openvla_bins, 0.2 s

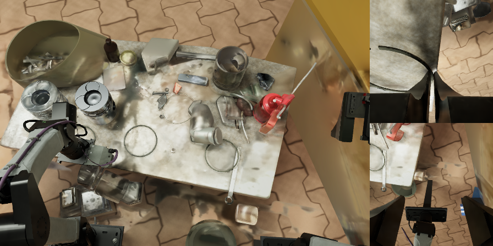R 385 21 623, -2 -9 100, 100 6 3, 87. L -354 106 882, -2 37 93, -17 91 -37, 4. Camera 888, 2 -36 -93

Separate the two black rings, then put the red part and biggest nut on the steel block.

128 128 128 128 128 128 255 128 128 128 128 128 128 0
